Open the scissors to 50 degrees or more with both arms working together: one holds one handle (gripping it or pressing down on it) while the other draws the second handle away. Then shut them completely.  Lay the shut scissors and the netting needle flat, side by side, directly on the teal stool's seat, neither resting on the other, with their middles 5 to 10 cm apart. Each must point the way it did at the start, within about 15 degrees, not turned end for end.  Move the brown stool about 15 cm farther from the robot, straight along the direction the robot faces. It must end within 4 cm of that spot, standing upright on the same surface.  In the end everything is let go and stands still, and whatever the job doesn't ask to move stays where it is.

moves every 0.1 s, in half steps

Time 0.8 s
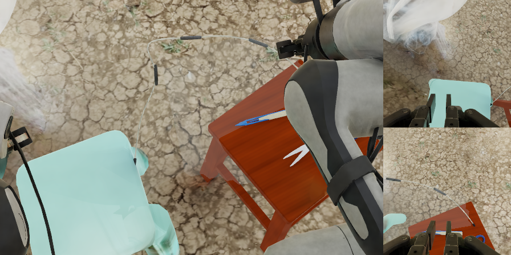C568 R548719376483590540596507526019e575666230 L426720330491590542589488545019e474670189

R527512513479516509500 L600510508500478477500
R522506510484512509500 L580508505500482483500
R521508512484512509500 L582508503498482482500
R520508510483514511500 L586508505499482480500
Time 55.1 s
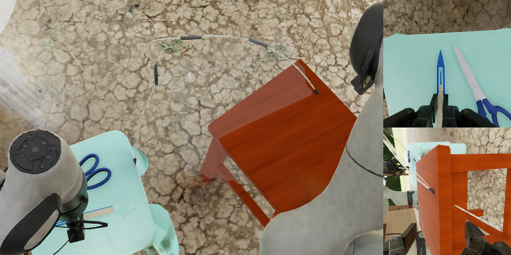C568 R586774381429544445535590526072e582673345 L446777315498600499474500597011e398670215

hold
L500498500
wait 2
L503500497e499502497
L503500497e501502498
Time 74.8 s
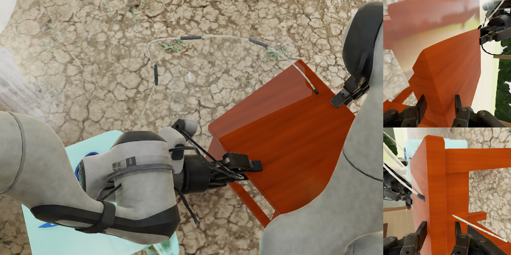C568 R577780375429543444535590525044e579670344 L534780341588544519543410511044e416663290

R488492487 L505498508
R494496489 L500500504
R498502493
R503504497500500500460 L497500501504500501460
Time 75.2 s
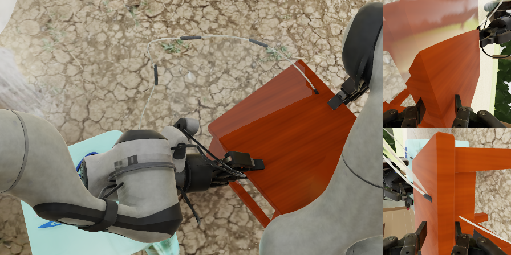C568 R575779374429544445535590527043e578668342 L534780341588544519542410511044e417663290

R504506501498500499460 L497500501504500501460
R506504502498500499460 L497498501502500501460
R503500499497498501466 L502494501502500501463
R503500499497498501466 L502494501502500501463
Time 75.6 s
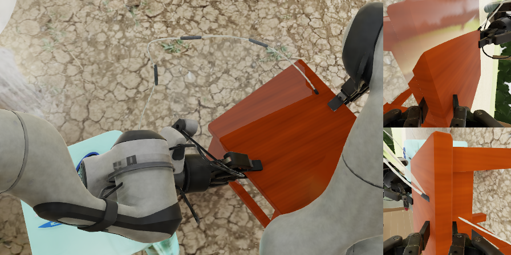C568 R575780374429545446535589528035e578667342 L534780341588544520542410510038e417663290

R503500499497498501466 L502494501502500501463
L502494501
L502494501
L502494501
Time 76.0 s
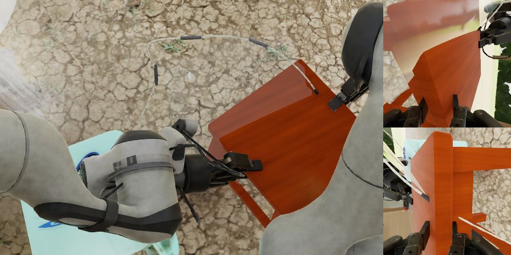C568 R575780374429545446535589527035e578668342 L534780341588544520542410510038e417663290

L502494501
L502494501
L502494501
L502496501
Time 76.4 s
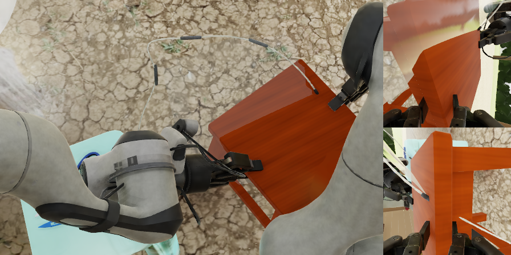C568 R576780374429544445535590527035e578668342 L534780341588544520543410510038e418662290

L499496502
L499496502
L499496502
L499496502
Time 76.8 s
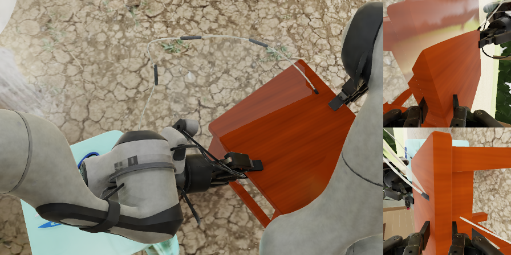C568 R576780374429543445534590527034e578668343 L534780341588544520543410510038e418662290

L499496502
R498486499 L502484501
R498472499 L504472501
R497458503 L502458505
R495446509 L503448510
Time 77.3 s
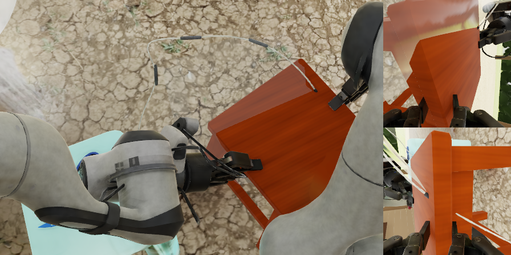C568 R575778374428542444533591526035e578668343 L533778341587546521545411509038e418661287

R490444532 L496450533
R482446553 L489454556498502493490
R475454578500504494490 L481466578498500493490
R465462598500504494490 L476476598497498492490
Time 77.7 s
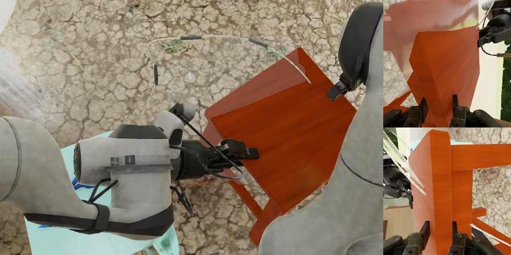C568 R573774379429542443532591528035e577669344 L531773347586547519546412507037e417659284

R467470599500506496490 L477482598497496492490
R465478602500506496490 L477490600495496492490
R466484605497506497490 L480496604495496492490
R473488599497506497490 L484498599495496492490
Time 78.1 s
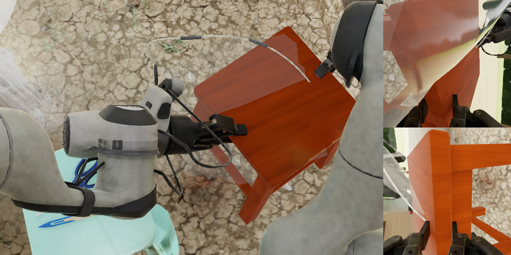C568 R568773391430543443533590529035e576673348 L525773359586547519546412507037e417660285

R472490603497506497490 L484500603495496492490
R473492603497506497490 L484502603495496492490
R479488582497508497490 L489500584495498490490
R483492573497508497490 L494504573495498490490
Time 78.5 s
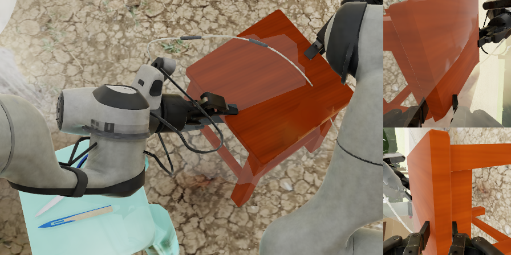C568 R564775402430543443532590529035e576681353 L522774370586548520547412508037e418662289

R487494563497508497490 L497508565495498490490
R492498550497508497490 L502512552495498490490
R493498542499508497490 L503516542496498488490
R497498531499508497490 L507518533496496488490
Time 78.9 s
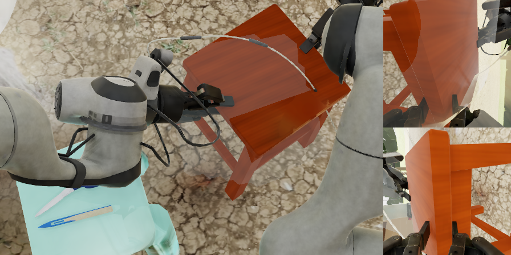C568 R563777407430543443532590528035e577685356 L520775374585548520548412507036e419662291

R497496525499508497490 L510520525494496487490
R498500523499508497490 L511524521496498488490
R498506521499508497490 L511530521496498488490
R499510519499508497490 L512534519496498488490
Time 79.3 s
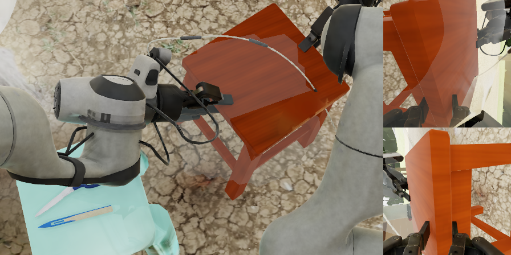C568 R562777407430543443533590528035e577686356 L520775375586548520547412508036e419663291

R502514518501508498490 L513538518496498488490
R502518516501508498490 L514542514495500490490
R503522514501506498490 L517546513497500490490
R504526512501506498490 L517550511497500490490
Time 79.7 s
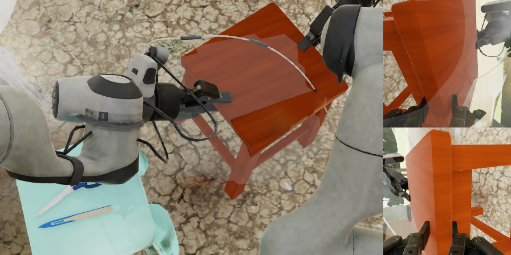C568 R562778408430543443533590527035e577687357 L519775376586547521546412509036e418664292

R505530510501506498490 L519556507497500492490
R505536508499506497490 L519560505497502492490
R506540507499506497490 L523564502497502492490
R507538505500506496490 L523562500496502494490
